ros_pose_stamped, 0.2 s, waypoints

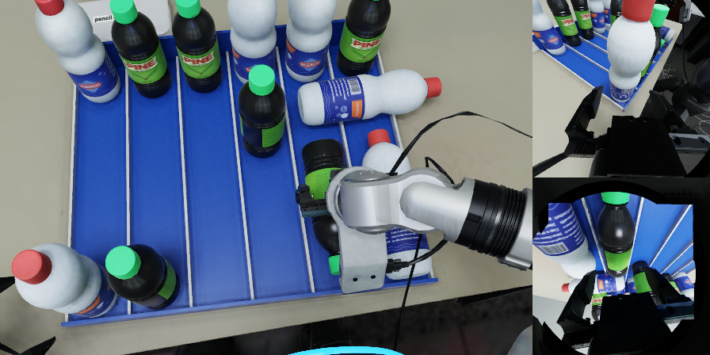R 303 -74 100, 40 4 -92, -8 100 1, 82. L 163 298 122, 54 -75 -40, -81 -58 0, 82. Camera 103 27 675, 36 -2 -93, -5 -100 0
right_pose: {position: {x: 0.3030, y: -0.0739, z: 0.0996}, orientation: {x: -0.038, y: 0.978, z: 0.013, w: 0.204}}
right_gripper: {position: 0.0821}
left_pose: {position: {x: 0.1629, y: 0.2980, z: 0.1223}, orientation: {x: 0.744, y: -0.380, z: 0.489, w: 0.251}}
left_gripper: {position: 0.0818}

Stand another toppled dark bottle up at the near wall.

right_pose: {position: {x: 0.3119, y: -0.0752, z: 0.0671}, orientation: {x: -0.042, y: 0.978, z: 0.015, w: 0.202}}
right_gripper: {position: 0.0825}
left_pose: {position: {x: 0.1628, y: 0.2979, z: 0.1222}, orientation: {x: 0.745, y: -0.379, z: 0.488, w: 0.251}}
left_gripper: {position: 0.0828}
